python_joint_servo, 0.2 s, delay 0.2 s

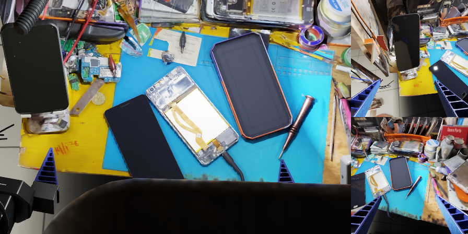R joints 45 -22 16 -140 -6 32 -84, 242 -199 162, 78 16 -61, 16 -99 -6, 103. L joints 48 17 -11 -141 10 29 94, 249 223 177, 81 -11 -58, -16 -99 -2, 103. Camera 131 -1 952, 21 0 -98, 2 -100 0
right.servo_j([0.781, -0.379, 0.287, -2.446, -0.109, 0.561, -1.468])
right.gripper.move(0.103)
left.servo_j([0.843, 0.304, -0.196, -2.462, 0.179, 0.508, 1.639])
left.gripper.move(0.103)

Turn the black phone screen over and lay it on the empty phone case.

right.servo_j([0.502, -0.352, 0.494, -2.336, -0.102, 0.778, -1.290])
